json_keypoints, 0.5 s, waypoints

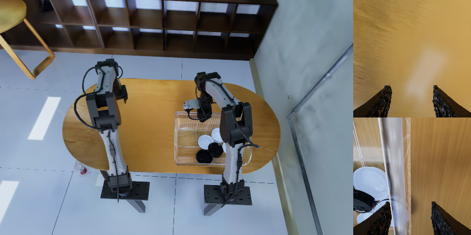R 351 -114 110, -11 -1 -99, 99 1 -11, 45. L 421 319 106, -1 -1 -100, 37 -93 0, 49. Camera -195 15 956, 54 0 -84, 4 -100 2
{"right": {"points": [364.0, -113.3, 229.1, 318.7, -114.0, 113.3, 383.7, -113.7, 106.3]}, "left": {"points": [422.7, 319.4, 226.0, 433.8, 286.7, 106.0, 408.6, 350.5, 105.9]}}

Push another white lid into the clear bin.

{"right": {"points": [356.4, -116.9, 305.5, 310.1, -114.3, 185.3, 404.1, -112.8, 185.9]}, "left": {"points": [422.5, 319.1, 225.6, 433.5, 287.2, 105.5, 408.3, 350.4, 105.7]}}
